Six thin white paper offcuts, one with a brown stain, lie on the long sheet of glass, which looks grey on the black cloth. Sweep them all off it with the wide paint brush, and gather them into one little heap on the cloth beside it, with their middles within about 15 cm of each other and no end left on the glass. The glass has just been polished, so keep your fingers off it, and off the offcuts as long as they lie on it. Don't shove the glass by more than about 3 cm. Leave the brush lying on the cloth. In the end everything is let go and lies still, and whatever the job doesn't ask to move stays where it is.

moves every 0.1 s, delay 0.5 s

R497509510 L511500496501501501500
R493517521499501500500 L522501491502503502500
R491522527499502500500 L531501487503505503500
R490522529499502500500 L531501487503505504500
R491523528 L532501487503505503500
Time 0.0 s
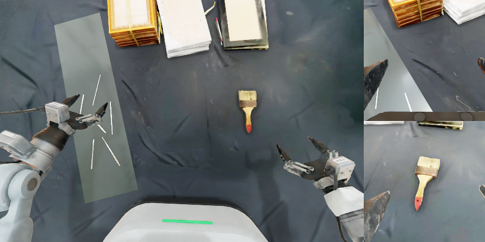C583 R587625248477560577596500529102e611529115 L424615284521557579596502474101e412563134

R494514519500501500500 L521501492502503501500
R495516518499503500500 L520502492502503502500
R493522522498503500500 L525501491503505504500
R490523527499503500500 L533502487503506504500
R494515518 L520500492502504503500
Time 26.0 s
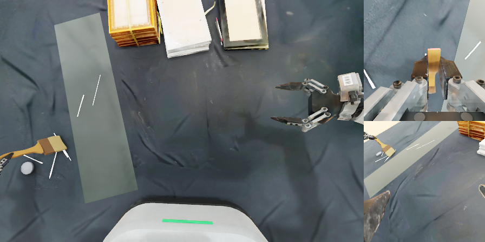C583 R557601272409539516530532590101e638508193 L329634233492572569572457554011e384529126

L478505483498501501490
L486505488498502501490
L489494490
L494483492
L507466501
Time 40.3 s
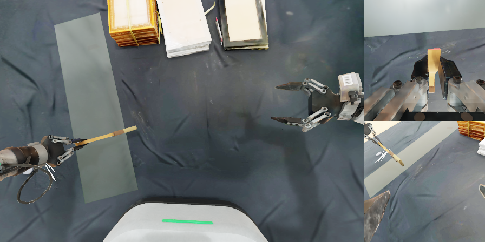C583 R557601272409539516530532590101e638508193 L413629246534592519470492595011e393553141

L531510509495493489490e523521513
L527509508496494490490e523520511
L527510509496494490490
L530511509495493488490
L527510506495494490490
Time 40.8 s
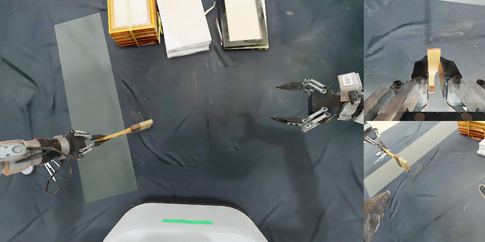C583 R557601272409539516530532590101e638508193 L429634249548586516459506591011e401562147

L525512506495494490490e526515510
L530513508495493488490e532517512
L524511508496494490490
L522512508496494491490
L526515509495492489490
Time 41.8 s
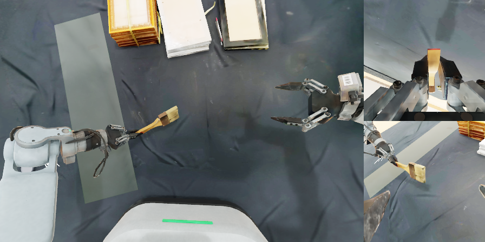C583 R557601272409539516530532590101e638508193 L458646253574566516448539576011e423576156

L512518507498496494490
L514518504498496495490
L510515503498497496490
L507510504498498497490e512503511
L504509503e511502510
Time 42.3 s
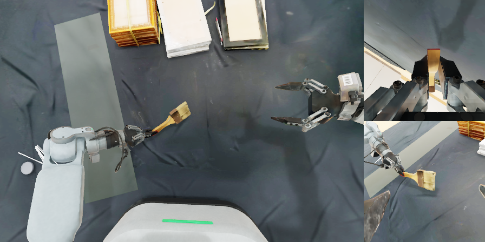C583 R557601272409539516530532590101e638508193 L469654255582554519449554567011e434580161

L503507503
L500508502
L500508502
L501507502
L502507502
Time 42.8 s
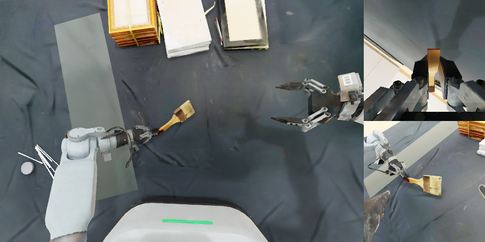C583 R557601272409539516530532590101e638508193 L474662256584550520450559563011e438581166

L502506502
L501503502
hold
hold
hold
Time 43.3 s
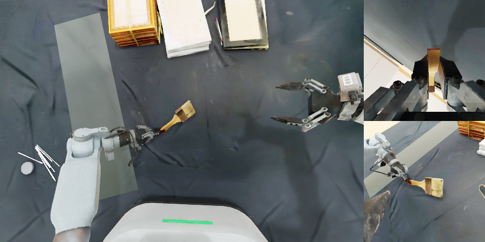C583 R557601272409539516530532590101e638508193 L475665256584550521450559563011e439581168

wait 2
L500499500500500500540
L500498500500500500540
L500497500500500500538
L500496499500500500519
L496492499500500500507
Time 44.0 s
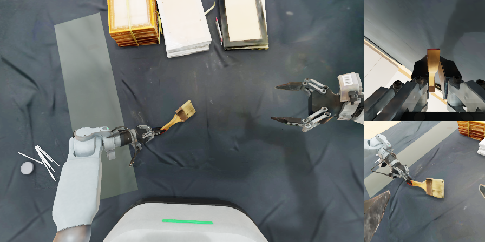C583 R557601272409539516530532590101e638508193 L475666256584550520450559563011e439581169

L491489500
L484475502
L478463503
L480456504
L484455503
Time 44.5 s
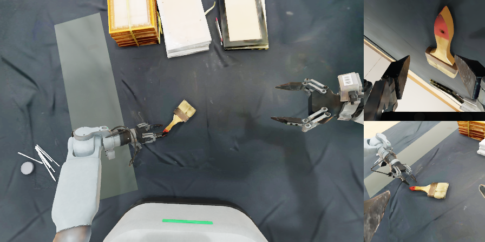C583 R557601272409539516530532590101e638508193 L475664257584550520450559563055e439581168

L489453501
L491453501
L495471501
L498491499
L501500497
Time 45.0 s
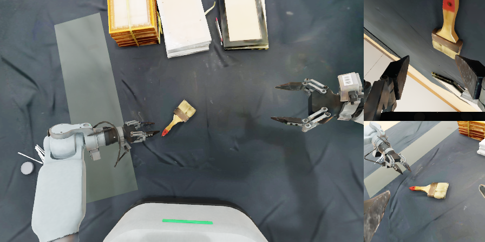C583 R557601272409539516530532590101e638508193 L468647258585549520450560562055e435580164

L500500498
hold
hold
hold
hold
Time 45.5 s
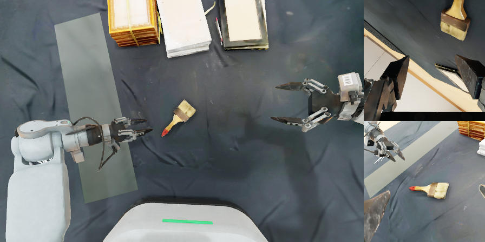C583 R557601272409539516530532590101e638508193 L465635259584550521449559563055e431579161

hold
hold
hold
hold
hold
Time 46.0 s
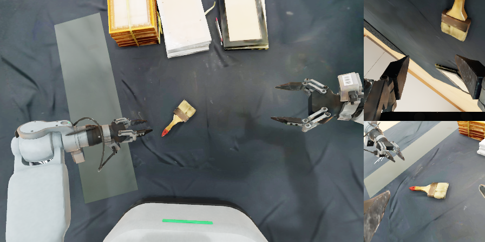C583 R557601272409539516530532590101e638508193 L465635258584550521450559563055e431579161

hold
hold
hold
hold
hold
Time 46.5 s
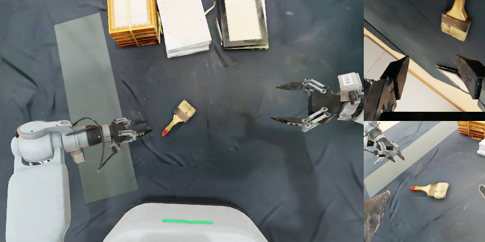C583 R557601272409539516530532590101e638508193 L465635258584550521450559563055e431579161

hold
hold
hold
hold
hold
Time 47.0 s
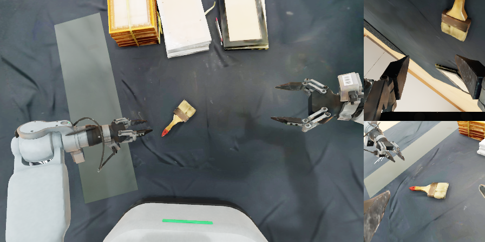C583 R557601272409539516530532590101e638508193 L465635258584550521450559563055e431579161

done
